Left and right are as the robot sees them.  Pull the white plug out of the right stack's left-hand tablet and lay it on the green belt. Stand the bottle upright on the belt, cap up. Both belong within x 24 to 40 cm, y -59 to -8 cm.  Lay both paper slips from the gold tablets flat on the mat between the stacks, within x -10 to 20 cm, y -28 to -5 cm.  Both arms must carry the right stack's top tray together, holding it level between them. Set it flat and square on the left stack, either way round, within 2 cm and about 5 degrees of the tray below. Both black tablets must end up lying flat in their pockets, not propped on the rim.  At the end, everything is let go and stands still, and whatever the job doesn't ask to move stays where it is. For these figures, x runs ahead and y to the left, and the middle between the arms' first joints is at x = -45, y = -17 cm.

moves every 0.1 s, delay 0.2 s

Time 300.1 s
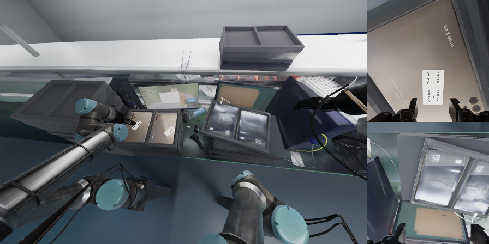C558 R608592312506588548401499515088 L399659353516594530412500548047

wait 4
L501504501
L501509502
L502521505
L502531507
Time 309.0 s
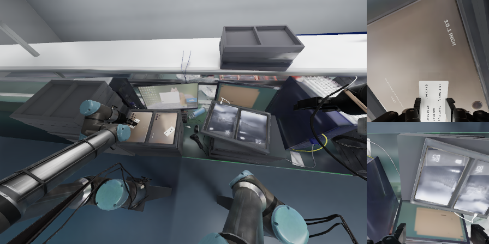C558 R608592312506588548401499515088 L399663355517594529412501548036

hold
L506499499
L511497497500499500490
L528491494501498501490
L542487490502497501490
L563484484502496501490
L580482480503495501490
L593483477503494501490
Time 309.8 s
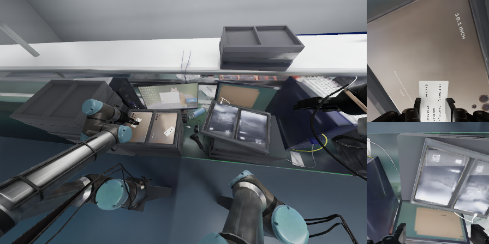C558 R608592312506588548401499515088 L406661354516594531411500546036

L601485475504493501490
L606489474504493502490
L608492473504492502490
L609496473505492502490
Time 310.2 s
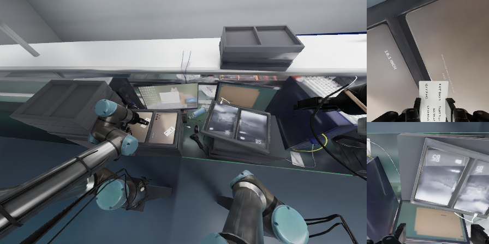C558 R608592312506588548401499515088 L429656349513593534409498542036

L609499472505492502490
L610503473506493501490
L611507474506493501490
L604516475506493501490
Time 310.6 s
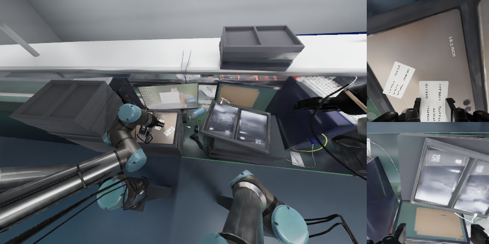C558 R608592312506588548401499515088 L455656343509592538407495535036

L598523476506493501490
L589538477507493500490
L583551478507493500490
L570569480508494499490
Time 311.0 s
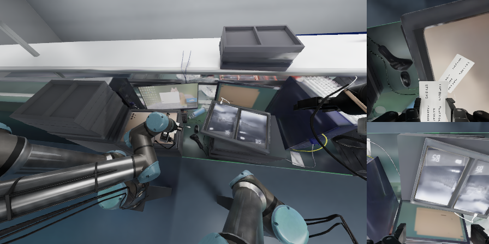C558 R608592312506588548401499515088 L480660337506590543405492530036

L560583482508494499490
L546596485508494498490
L533605487508495498490
L522610491508495497490
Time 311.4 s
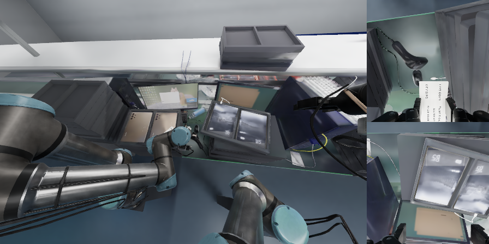C558 R608592312506588548401499515088 L497676332505587549403492524036

L515613494508495496490
L508614497508495496490
L503615500507496495490
L499614503506496495490
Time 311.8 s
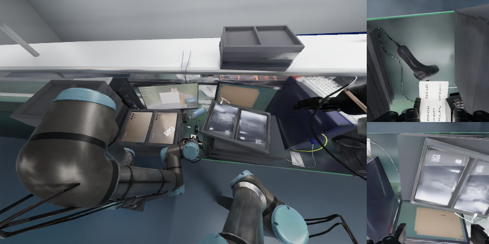C558 R608592312506588548401499515088 L504702330505583555402493519036

L497614505506496495490
L498604507505497495490
L497596507504497495490
L497578508503498496490
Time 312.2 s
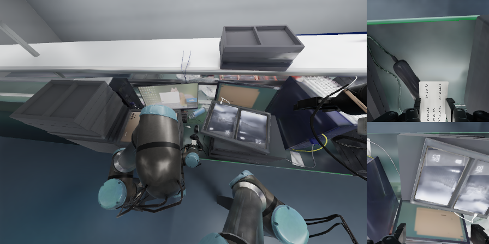C558 R608592312506588548401499515088 L504730331506580559401496516036

L497563508502499497490
L498547508
L498536508
L499524506
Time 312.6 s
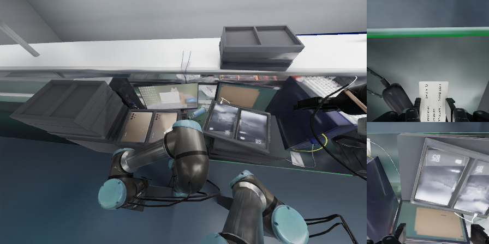C558 R608592312506588548401499515088 L504748333508579561401499514036

L499515504
L499508503500500500514
L499504502500500500510
L499502501500500500510
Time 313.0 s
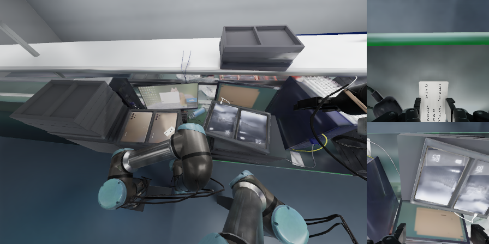C558 R608592312506588548401499515088 L504753334509578561401500514036

L500501500500500500510
L500500500500500500510
hold
hold
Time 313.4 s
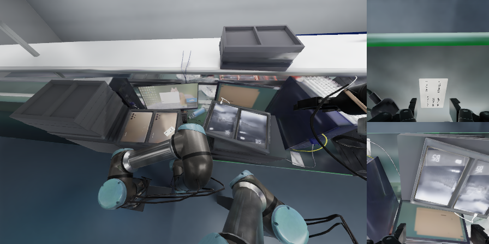C558 R608592312506588548401499515088 L504754335509578561401500514046

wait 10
L499495498
L499490496
L499475493500501501500
L499461490500502502500
L501440488499506504500
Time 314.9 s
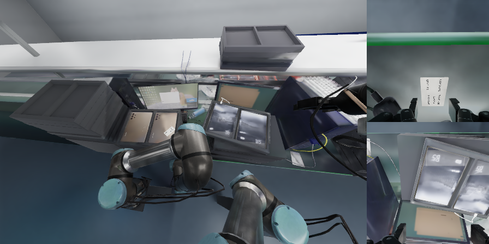C558 R608592312506588548401499515088 L504752334509578561401500514046

L502423486498509506500
L502410487497512508500
L502402488496514509500
L500397490494515509500
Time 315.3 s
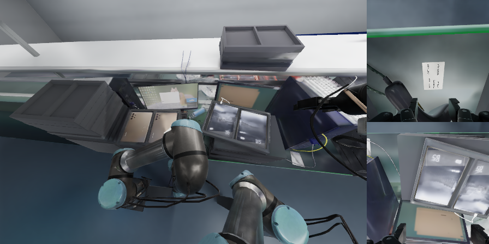C558 R608592312506588548401499515088 L505737331509579560402497519046

L498395493493516509500
L495394495492517508500
L492393498492517508500
L486394500492518507500
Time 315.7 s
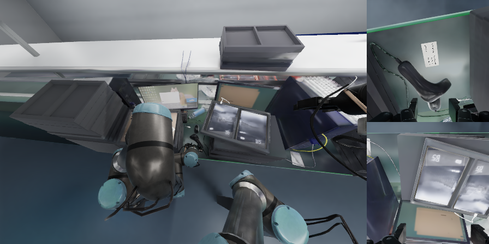C558 R608592312506588548401499515088 L506712329510583555406491532046

L481394502491518506500
L470398505491519505500
L463400508490519504500
L448410511490519502500
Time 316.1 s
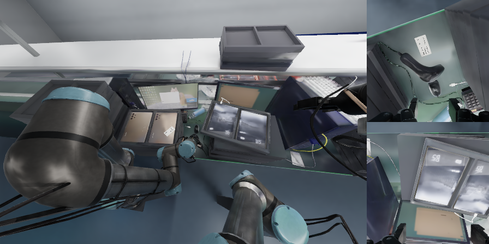C558 R608592312506588548401499515088 L502687329513587547412488546046

L436420513489519501500
L422438515489518500500
L413454516489518498500
L415470515490516498500
